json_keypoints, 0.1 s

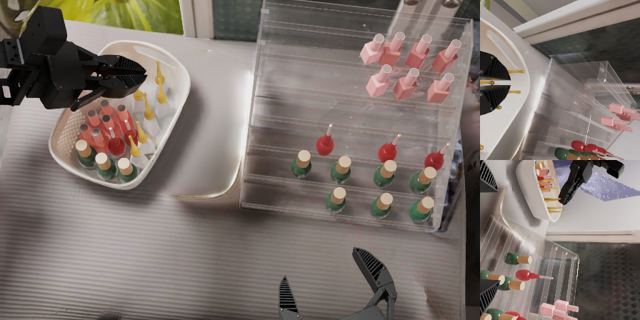R 335 -68 147, 88 42 -23, 43 -90 0, 94. L 593 203 114, 29 -79 -55, -94 -34 0, 6. Camera 150 18 1026, 33 2 -94, 7 -100 0
{"right": {"points": [229.0, -118.6, 174.4, 310.0, -16.8, 147.3, 359.0, -120.0, 146.9]}, "left": {"points": [557.9, 297.0, 179.9, 580.7, 198.3, 114.3, 604.7, 207.1, 114.4]}}

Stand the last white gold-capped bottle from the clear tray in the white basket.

{"right": {"points": [228.9, -118.4, 174.5, 310.0, -16.7, 147.4, 358.9, -119.8, 147.1]}, "left": {"points": [558.3, 296.8, 178.8, 573.8, 194.9, 114.1, 612.0, 208.6, 114.4]}}
